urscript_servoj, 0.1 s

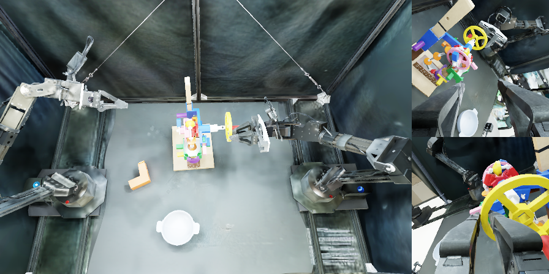R joints -46 -18 57 120 59 -113, 122 -113 262, -5 100 0, 91 5 -42, 9. L joints 62 -38 20 -53 68 2, 147 211 420, 10 -91 -41, -55 -40 74, 42. Camera -251 -6 1043, 43 -2 -90, -2 -100 2
servoj([-0.8063, -0.3178, 1.0004, 2.0964, 1.0294, -1.9691]) # right
rq_move(219) # right
servoj([1.0810, -0.6643, 0.3449, -0.9207, 1.1916, 0.0428]) # left
rq_move(78) # left

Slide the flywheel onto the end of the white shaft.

servoj([-0.7968, -0.3157, 0.9963, 2.1022, 1.0197, -1.9637]) # right
rq_move(255) # right
rq_move(74) # left
